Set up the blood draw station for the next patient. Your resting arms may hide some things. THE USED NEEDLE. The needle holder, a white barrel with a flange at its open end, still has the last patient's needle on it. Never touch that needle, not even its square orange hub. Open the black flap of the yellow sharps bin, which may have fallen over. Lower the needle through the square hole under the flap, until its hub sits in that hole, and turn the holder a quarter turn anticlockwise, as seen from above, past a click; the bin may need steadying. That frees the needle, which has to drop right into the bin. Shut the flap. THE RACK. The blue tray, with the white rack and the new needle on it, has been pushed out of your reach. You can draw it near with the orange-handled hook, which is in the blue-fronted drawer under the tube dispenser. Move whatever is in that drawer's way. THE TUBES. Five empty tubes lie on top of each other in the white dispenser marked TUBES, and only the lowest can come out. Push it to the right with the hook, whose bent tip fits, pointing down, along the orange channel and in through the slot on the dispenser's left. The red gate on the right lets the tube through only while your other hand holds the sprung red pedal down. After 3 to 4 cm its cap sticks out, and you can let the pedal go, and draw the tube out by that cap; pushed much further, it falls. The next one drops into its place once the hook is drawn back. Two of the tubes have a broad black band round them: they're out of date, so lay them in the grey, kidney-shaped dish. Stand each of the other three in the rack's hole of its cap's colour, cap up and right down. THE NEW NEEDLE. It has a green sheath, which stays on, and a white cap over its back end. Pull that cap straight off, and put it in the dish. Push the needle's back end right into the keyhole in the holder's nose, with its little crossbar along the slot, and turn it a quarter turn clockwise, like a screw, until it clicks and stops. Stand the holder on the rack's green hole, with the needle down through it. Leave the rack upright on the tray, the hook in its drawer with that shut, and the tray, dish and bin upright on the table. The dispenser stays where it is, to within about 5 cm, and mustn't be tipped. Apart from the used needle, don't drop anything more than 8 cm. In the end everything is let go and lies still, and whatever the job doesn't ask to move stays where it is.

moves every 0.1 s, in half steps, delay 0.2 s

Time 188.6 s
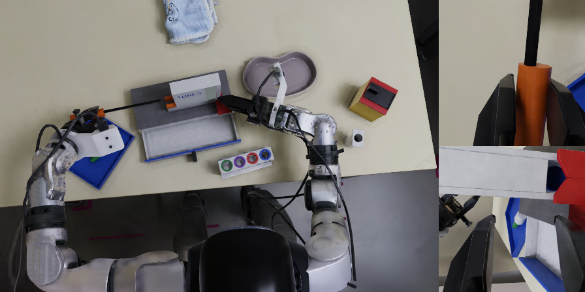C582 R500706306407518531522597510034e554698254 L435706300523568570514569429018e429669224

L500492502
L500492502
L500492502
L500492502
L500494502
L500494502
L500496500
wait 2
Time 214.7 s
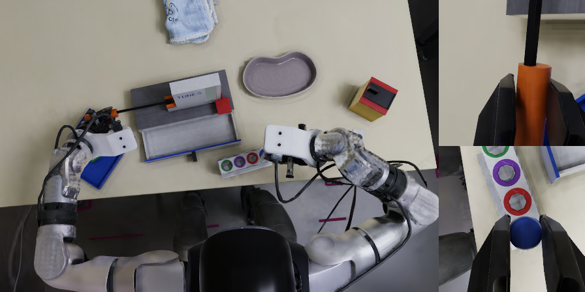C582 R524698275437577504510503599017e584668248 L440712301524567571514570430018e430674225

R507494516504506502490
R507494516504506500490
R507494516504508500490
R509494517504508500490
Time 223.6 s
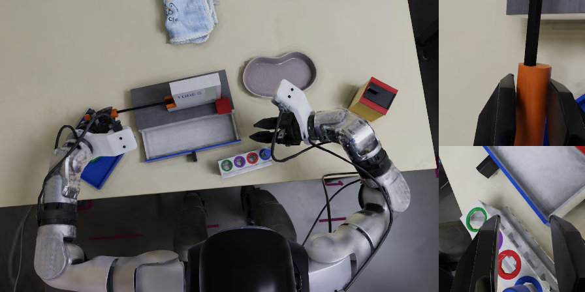C582 R516701288415553505536551578028e576681253 L440712301524567571514570430018e430674225

R474500526470524524500
R474500526468524524500
R474500526468524524500
R474500526470524524500
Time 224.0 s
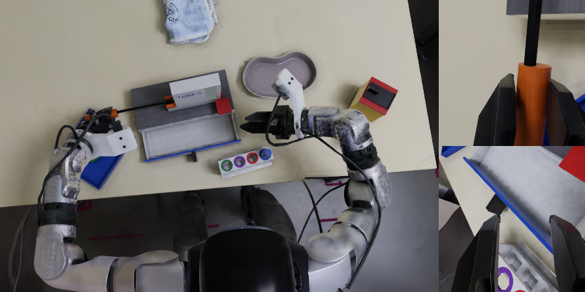C582 R511702293410542509538569561028e571687255 L440712301524567571514570430018e430674225

R472500524470524524500
R472500526470522524500
R472498528470522526500
R472504528470524526500
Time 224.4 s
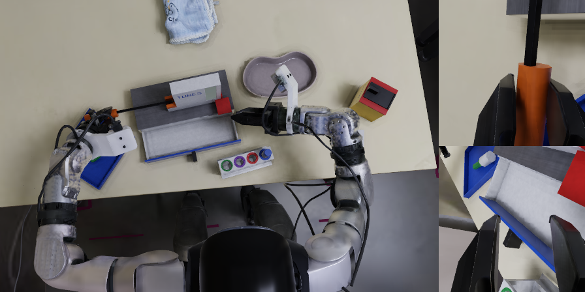C582 R507703297407533515536583543028e566691255 L440712301524567571514570430018e430674225

R472504526470524526500
R474510524474522522500
R476512523479518521500
R483522517485512513500
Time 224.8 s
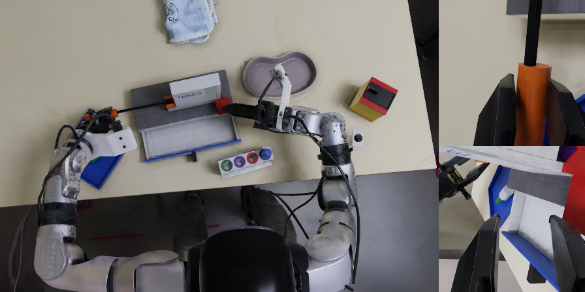C582 R502705302406522525527594519028e560696254 L440712301524567571514570430018e430674225

R489528509491506507500e478510499
R492538501e484508499
R494542498
R498534498
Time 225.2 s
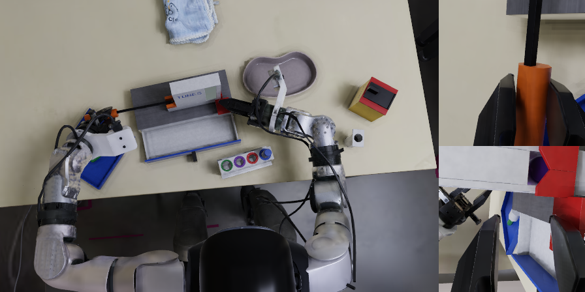C582 R500709305406517530521597511028e556698254 L440712301524567571514570430018e430674225

R496522496
R496510496 L508500503
R496508496 L516500505
R496508496 L526500506
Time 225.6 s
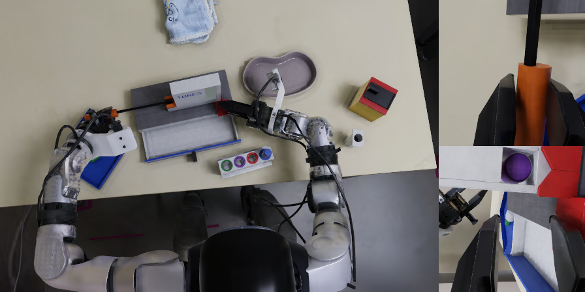C582 R500712305406515530519598510028e555698254 L440712302524567571514570430018e430674225

R496508496 L532502506
R496510496 L534502508
R496508496 L536500508
R496510496 L534498508
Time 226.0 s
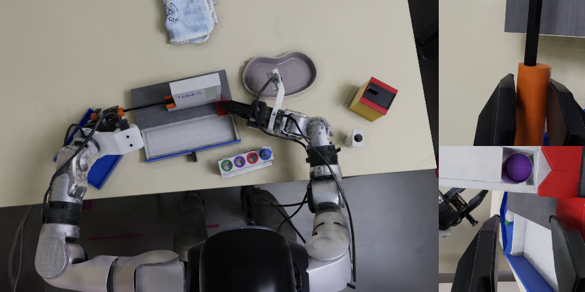C582 R500712305406515530519598510028e555698254 L444712302524567570515569429018e430675226

R496508496 L530498508
R496508496 L524500508
R496508496 L516500505
R496510496 L516498503
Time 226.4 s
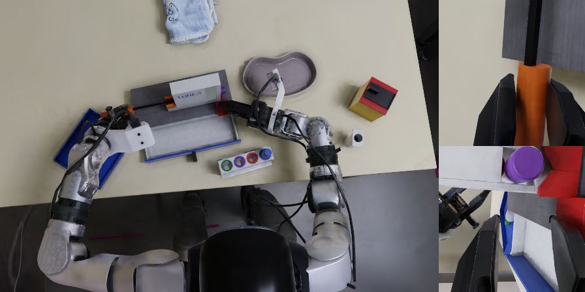C582 R500712305406515530519598510028e555698254 L450712303524567570515569429018e431676227

R496510496 L518498505
R496508496 L520498505
R496508496 L520498505
R496508496 L514498505
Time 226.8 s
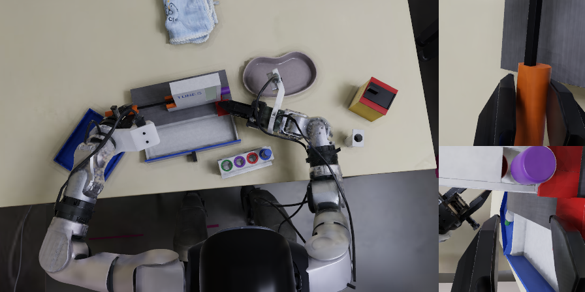C582 R500712305406515530519598511028e555698254 L452713304524567570515569429018e431677228

R496510496 L510498505
R496510496 L506498502
R496508496 L506498502
R496508496 L506498502
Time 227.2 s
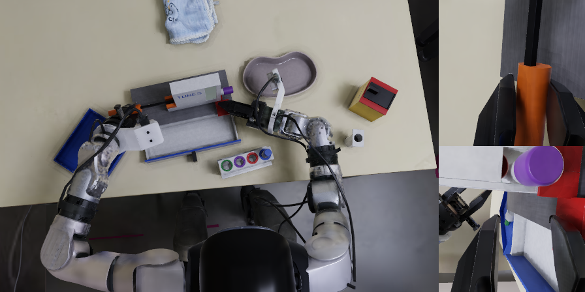C582 R500712305406515530519598511028e555698254 L453713304524567570515569429018e431677228

R496508496 L504498502
R496508498 L504498502
R496508496 L504498502
R496508496 L504498502
R496508496 L504498502
R496508496 L504498502
R496508496 L504498502
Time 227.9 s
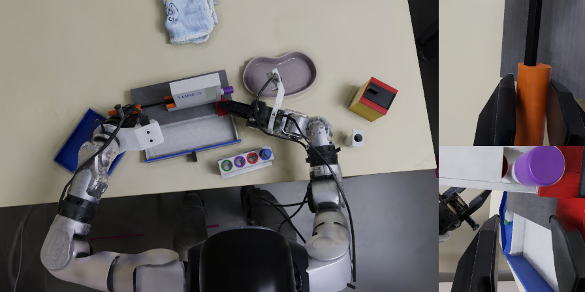C582 R500712305406515530519597511028e555698254 L453713304524567570515569429018e431677228

R496508496
R496508496
R502488500498502498500 L492500499
R508470503498506500500 L482500497
R523468514495516510500 L468498494
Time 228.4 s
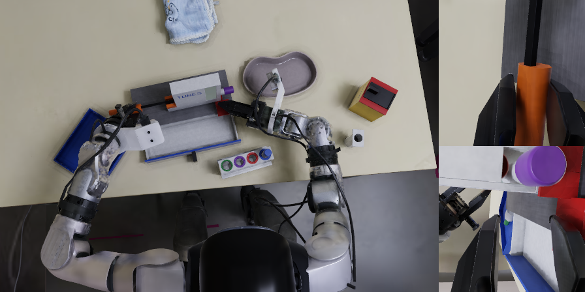C582 R500712305406517530521597511028e556698253 L454712304524567570514569429018e431677228

R533468522495520520500 L456498491
R528482528495522520500 L454498491
R520490529497520518500 L454498491
R509494519499514512500 L468498494
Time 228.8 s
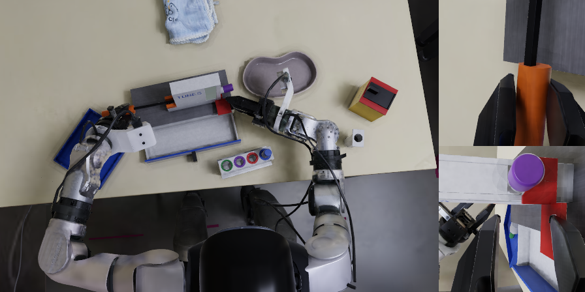C582 R506710308410514541517598504028e556700252 L448712303524566571513570430018e431676227

R493494512501506508500 L472498494
R483494509 L472498494
R481496509 L472498492
R482496505 L476498494
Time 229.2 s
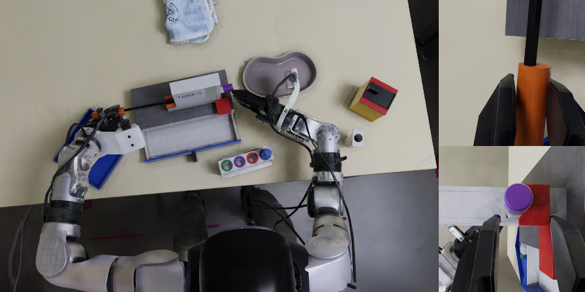C582 R507710311412510547512599501028e556700251 L444712302524566571513570430018e430675226

R480496503 L484498495
R478494505 L490500497
R482492503 L494500498
R484494503 L494500498
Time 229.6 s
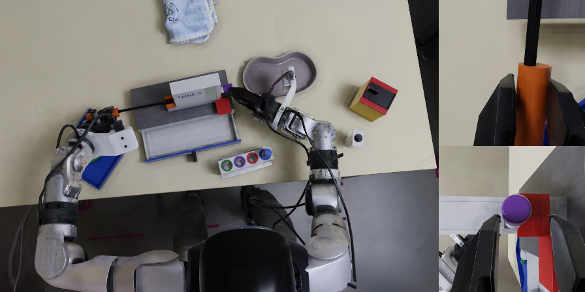C582 R505710313412510547512599501028e554700252 L441712302524566571513570430018e430674226

R484494501 L496500498
R482492501 L496500498
R484492501 L496500498
R486492501 L496500498
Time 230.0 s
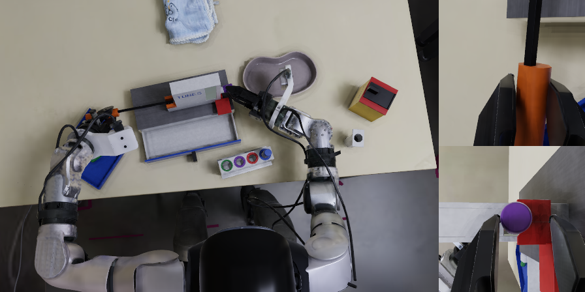C582 R504711313413510547512599501028e554699253 L441712302524566571513570430018e430674226

R488492499 L496500498
R490492497 L496500498
R490490497 L496500498
R490490497 L496500498
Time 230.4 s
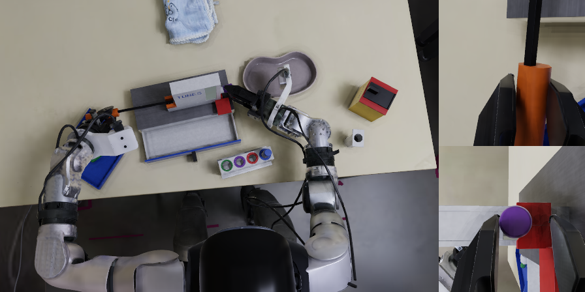C582 R503711314413510547512599501028e553699253 L441712302524566571513570430018e430674226

R490490497 L496500498
R490490497
R490490497
R490490497
R490490497
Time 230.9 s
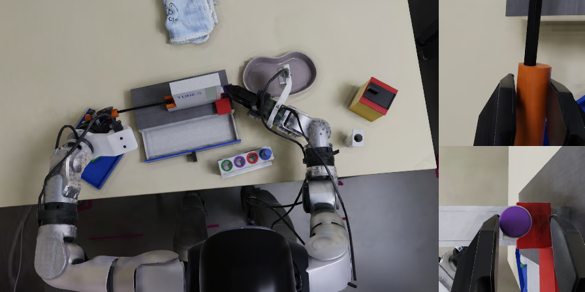C582 R503711314413510547512599501028e553699253 L440712302524567571514570430018e430674225

R490490497
R490490497
R492492497
R494494498
R494496496
R494498496
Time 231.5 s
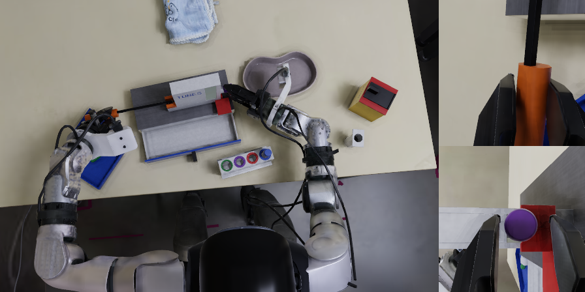C582 R503710314413510548512599502028e553699254 L440712302524567571514570430018e430674225

R496498496
R496498496
R496498496
R496498496
R494498496
R494498496
R496498496
R496498496
R496498496498498500472
R496498496498498500472
R498498500500500500484
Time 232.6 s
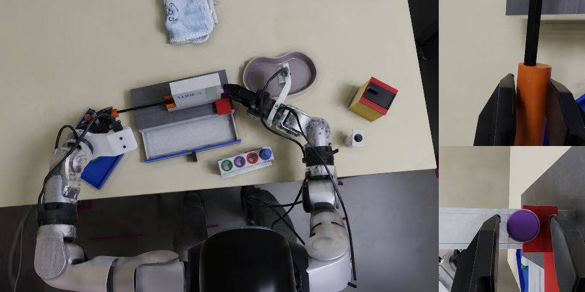C582 R502710314412510547512599502023e553699254 L440712302524567571514570430018e430674225

R498498500500500502485
R498500500500500502485
hold
R500500500
hold
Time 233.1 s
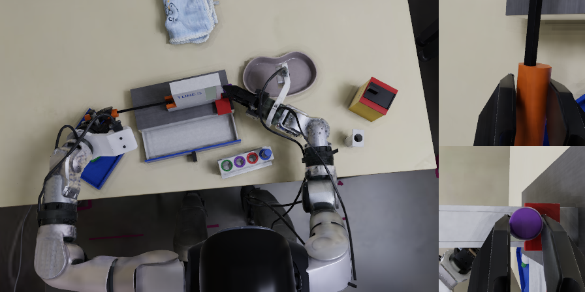C582 R502710314412510547512599502016e553699254 L440712302524567571514570430018e430674225

hold
R512500503
R526500506500500504490
R540500509498500506490
R549500511497500508490
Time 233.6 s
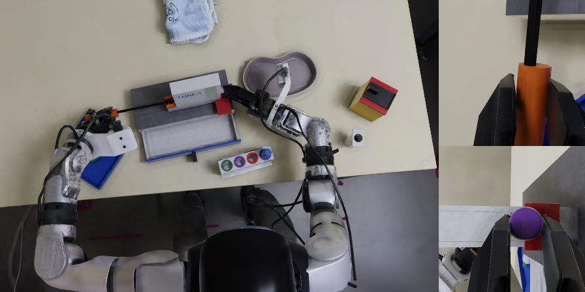C582 R504710314412509547511599502016e554698254 L440712302524567571514570430018e430674225

R549500511498500506490
R544502509498500506490
R536502506
R524504506
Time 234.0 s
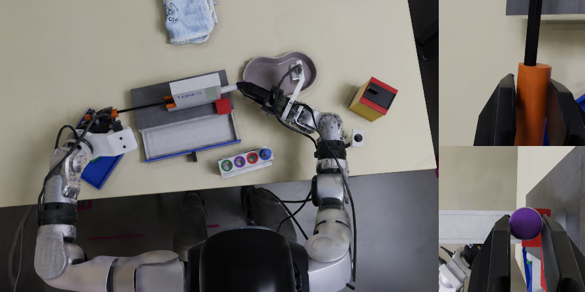C582 R511709316411506546508600502016e557695257 L440712302524567571514570430018e430674225

R520502505498502502490
R520502505
R524502506500502502490
R524502506
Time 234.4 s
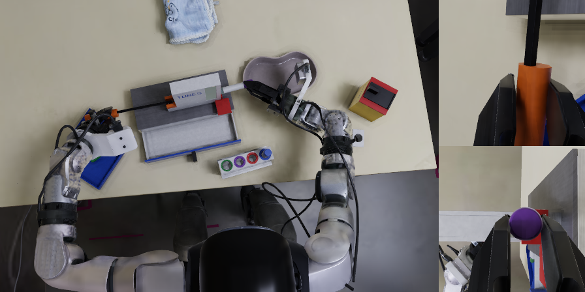C582 R514709316411504546505600501016e559692259 L440712302524567571514570430018e430674225

R522506505498502500490
R522506505
R518504505
R512504503
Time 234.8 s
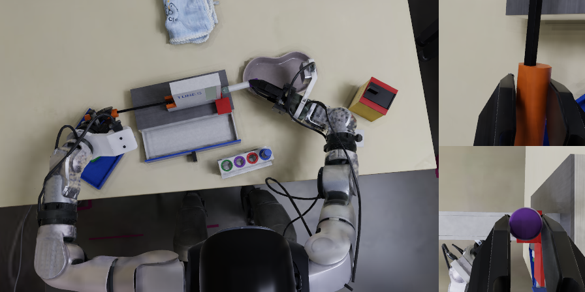C582 R517709317411502546503600501016e559689261 L440712302524567571514570430018e430674225

R508502503
R508500503
R508500503
R508500505
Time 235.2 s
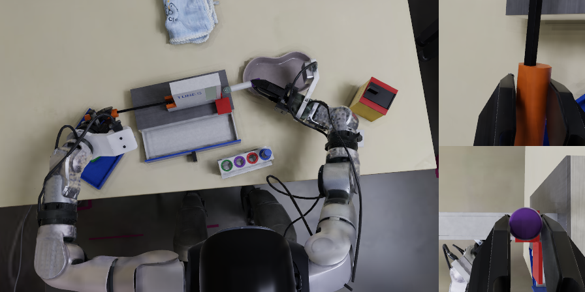C582 R518709317411503546503600500016e559688261 L440712302524567571514570430018e430674225

R508500505
R508502505
R508502505
R508502505
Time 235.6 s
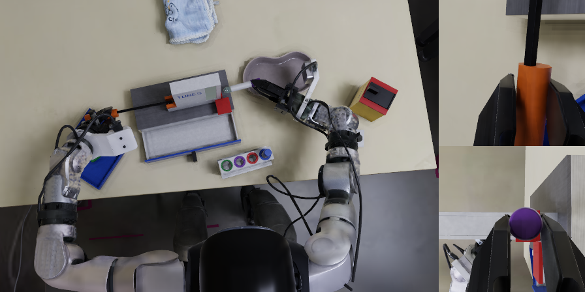C582 R518709317411503546503600500016e559688261 L440712302524567571514570430018e430674225

R508500505
R508500505
R508498505
R508498505
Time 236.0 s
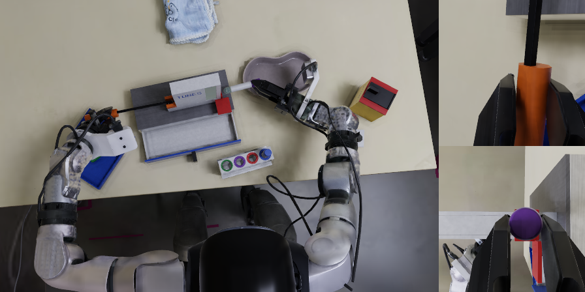C582 R518710317411503546503600500016e559688261 L440712302524567571514570430018e430674225

R508498505
R508498505
R508498505
R508498505
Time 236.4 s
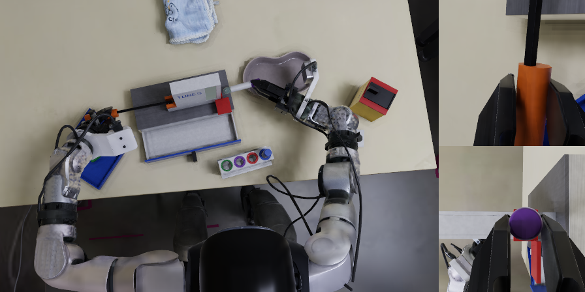C582 R518710317411504546504600500016e559688261 L440712302524567571514570430018e430674225

R508498505
R508498505
R506498502
R504500502
R504500502e498494504
R504498502
R504498502
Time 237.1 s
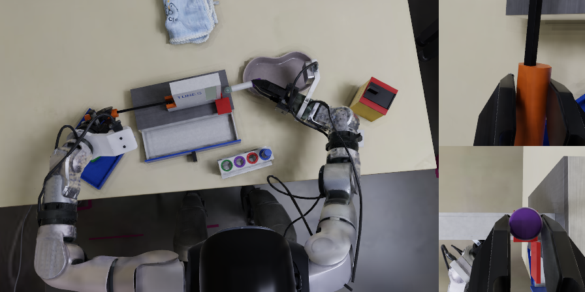C582 R518710317411503546504600500016e560688261 L440712302524567571514570430018e430674225

R502498504
hold
hold
hold
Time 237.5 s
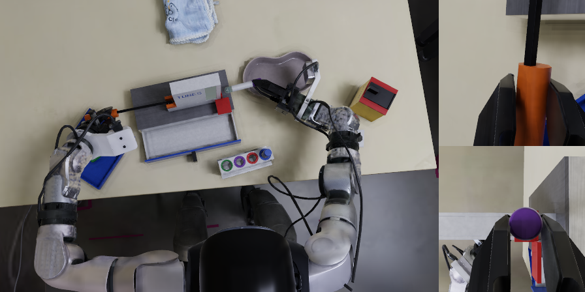C582 R519709317412503547503600500016e560688261 L440712302524567571514570430018e430674225

hold
hold
hold
hold
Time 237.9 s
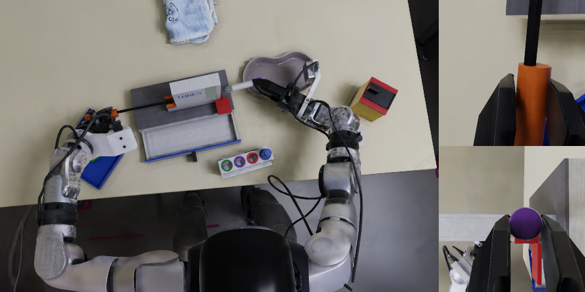C582 R519710317412503547504600500016e560688261 L440712302524567571514570430018e430674225

hold
R506490494507496492490
R509480491513492485490
R511466485522488477490
R511458483526488474490
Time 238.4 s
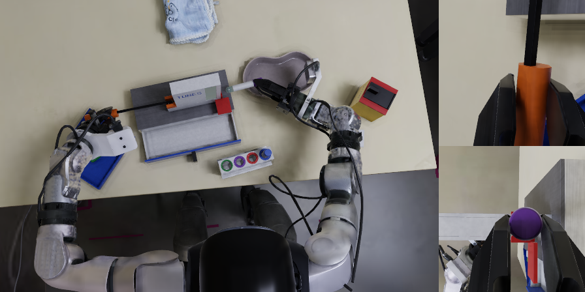C582 R520709317411507545510599503016e561688260 L440712302524567571514570430018e430674225

R513454481528486470490
R511452481528486470490
R513454481528486470490
R513456479526486470490
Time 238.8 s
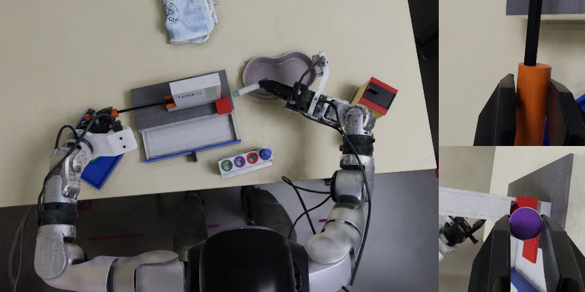C582 R522703314410517541526595518016e566688258 L440712302524567571514570430018e430674225

R515458479526486470490
R513456481526486470490
R513454481528486470490
R515458481528486468490
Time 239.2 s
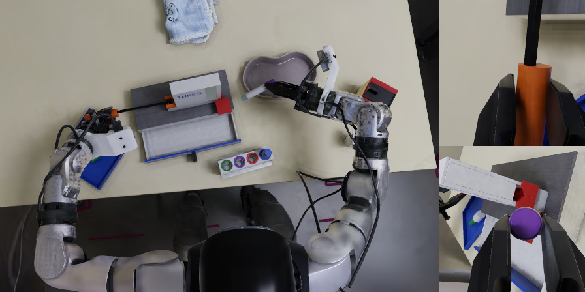C582 R526695311412530536544582538016e571683257 L440712302524567571514570430018e430674225

R513464479526486468490
R512470477526484468490
R502480468524480472490
R493490461524476472490
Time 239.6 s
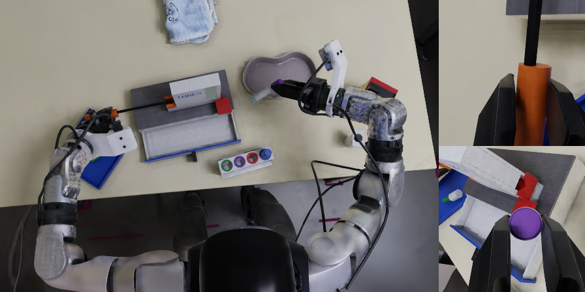C582 R528688308416542534554564555016e575678256 L440712302524567571514570430018e430674225

R481500453522472475490
R477506448522470475490e519484485
R475510446522470477490e517484485
R472510444521468479490
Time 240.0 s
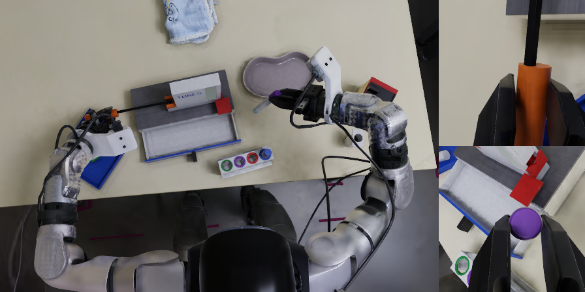C582 R525688300419552526553546572016e578675255 L440712302524567571514570430018e430674225

R468508444521468481490
R471510446522470477490
R475510450522470477490
R477510450522470475490
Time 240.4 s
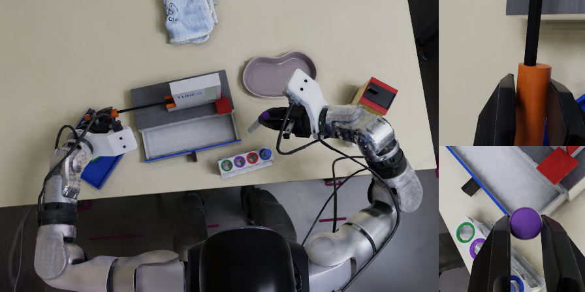C582 R520689289422560517541529586016e579673254 L440712302524567571514570430018e430674225

R488508469513482485490
R490508475513486487490e502482502
R488506475513486487490e502480504
R482504469513482489490
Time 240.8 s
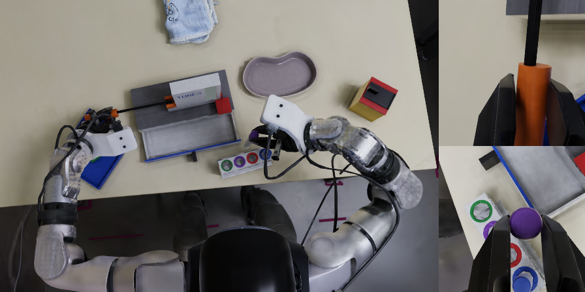C582 R516691282428568512530515594016e578671255 L440712302524567571514570430018e430674225

R487504479506490494490
R491504485504492494490
R493502488504494494490
R493502488504492494490e500484504
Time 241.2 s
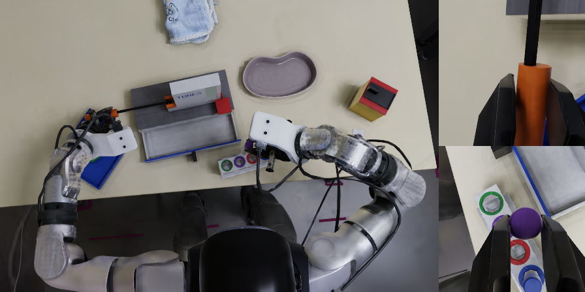C582 R514692277431572509521508597016e578668256 L440712302524567571514570430018e430674225

R493502488504494494490e502482500
R491502489504494496490
R489502487504494498490
R493502491504494498490
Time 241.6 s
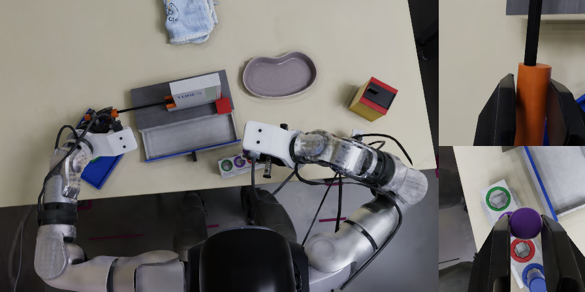C582 R512692274434575508515503599016e577666258 L440712302524567571514570430018e430674225

R494500496
R498498502
R500498506
R500498506
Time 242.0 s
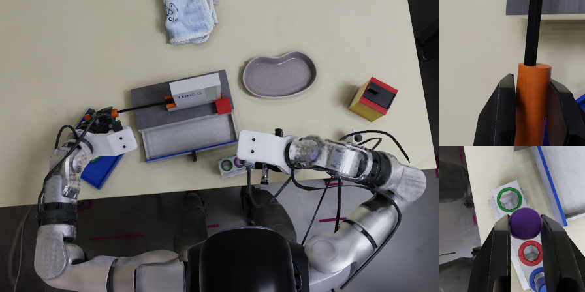C582 R511693272435576506511501599016e577665258 L440712302524567571514570430018e430674225

R500498506
R500498506
R500498506
R500498506
R500498506
R500498506
R499496508
R500496506
R500498504
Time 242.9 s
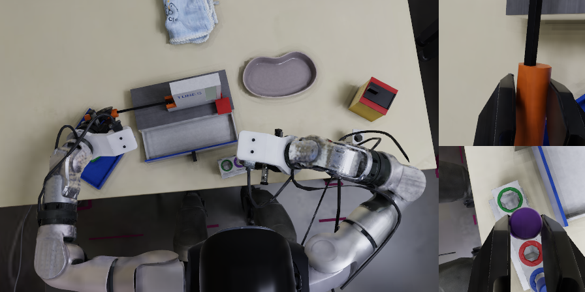C582 R511693272435576507511501599016e577665258 L440712302524567571514570430018e430674225

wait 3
R500504502
R500510502
R500510502
R498512502
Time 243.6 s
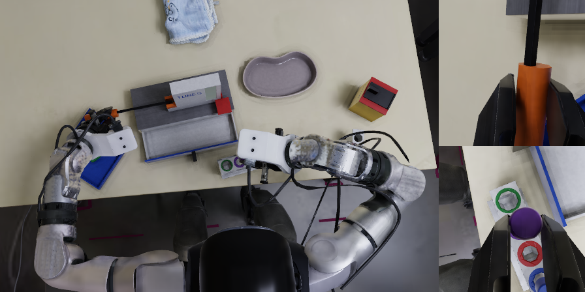C582 R512694273435576507513502599016e577666258 L440712302524567571514570430018e430674225

R498514500
R498516500
R498512500
R498512500
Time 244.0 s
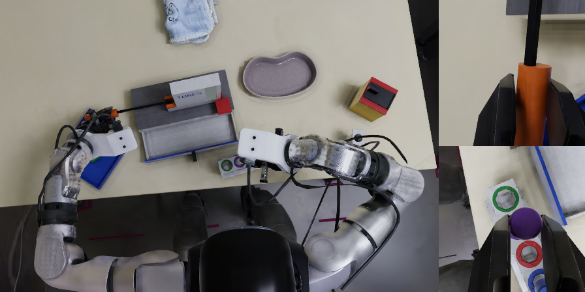C582 R512696273435575507513502599016e577668258 L440712302524567571514570430018e430674225

R496514500502496500490e502498496
R496516500e502500496
R498512500
R498512500
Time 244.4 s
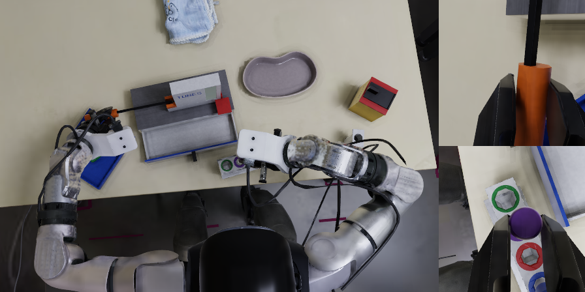C582 R511698273435575507512502599016e577669257 L440712302524567571514570430018e430674225

R500514498
R500518500
R498512500
R498512500
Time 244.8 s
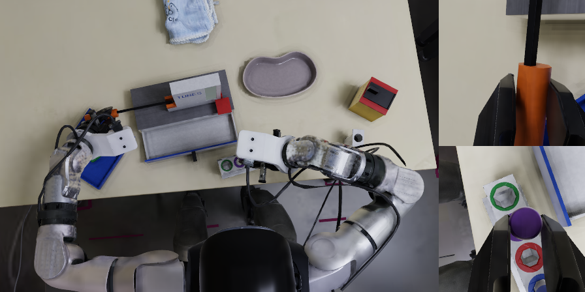C582 R511700273435575507512502599016e578669257 L440712302524567571514570430018e430674225

R500514498
R500518498
R500518498
R498514498
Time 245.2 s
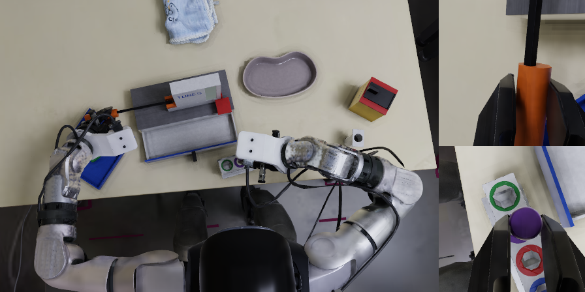C582 R511703273434575507512502599016e578671256 L440712302524567571514570430018e430674225

R498512498
R498514498
R498516498
R498518498
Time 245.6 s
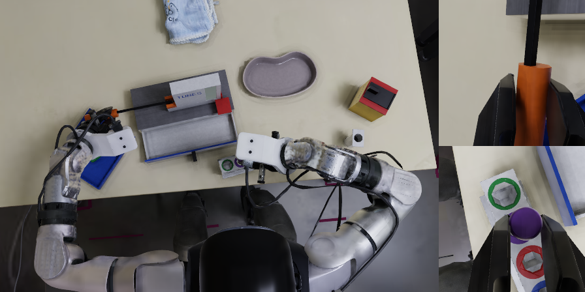C582 R511705274435575507512502599016e578672255 L440712302524567571514570430018e430674225

R498518498
R498514498
R498506498
hold
